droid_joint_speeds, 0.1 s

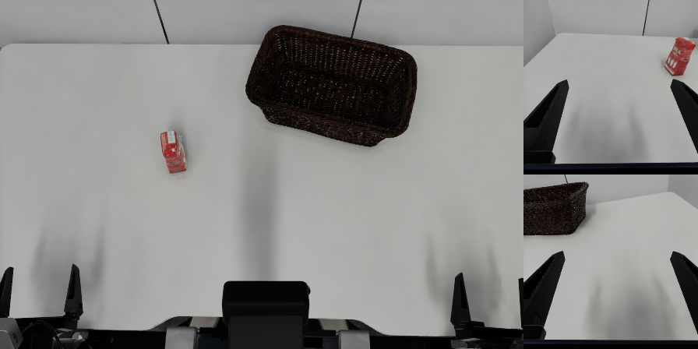R joints 0 1 0 0 -2 9, 123 -336 114, 100 -4 -3, -4 -99 -15, 97. L joints 3 0 -2 1 0 -2, 123 338 125, 100 6 0, 6 -100 3, 97. Camera 1 -8 817, 39 2 -92, 2 -100 -2

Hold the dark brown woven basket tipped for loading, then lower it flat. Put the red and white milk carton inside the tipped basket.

[0.08, 1.47, -0.16, -0.96, -0.01, 0.05, 0.00, -0.06, 1.33, -0.15, -0.88, 0.01, 0.01, 0.00]
